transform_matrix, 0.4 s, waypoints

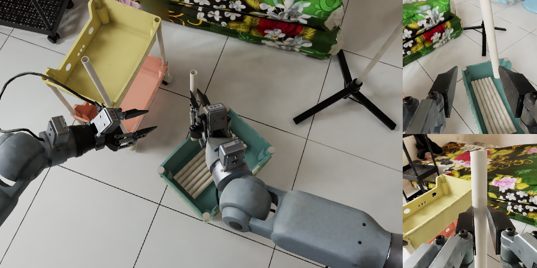R 514 152 521, 72 64 -27, 64 -76 -9, 15. L 430 237 467, 70 -57 -43, -63 -77 0, 45. Camera 161 -5 1334, 31 12 -94, 37 -93 0
right matrix: 0.264 0.643 0.719 0.514 0.108 -0.760 0.640 0.152 0.958 -0.091 -0.270 0.521; gripper: 0.015
left matrix: 0.336 -0.633 0.698 0.430 -0.270 -0.774 -0.572 0.237 0.902 0.004 -0.431 0.467; gripper: 0.045

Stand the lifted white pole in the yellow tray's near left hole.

right matrix: 0.102 0.754 0.649 0.507 0.046 -0.655 0.754 0.171 0.994 -0.047 -0.102 0.565; gripper: 0.000
left matrix: 0.347 -0.583 0.734 0.459 -0.244 -0.812 -0.530 0.219 0.905 0.005 -0.424 0.471; gripper: 0.044
